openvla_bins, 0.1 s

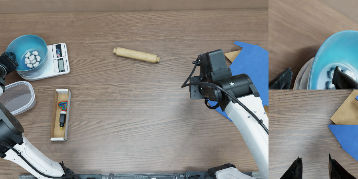R 219 -10 757, 0 -5 100, 100 -3 0, 29. L -510 -127 915, -10 -57 82, 86 -46 -21, 45. Camera 900, -1 -36 -93

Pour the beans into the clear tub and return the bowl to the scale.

128 128 128 128 128 128 83 128 128 128 129 129 128 0
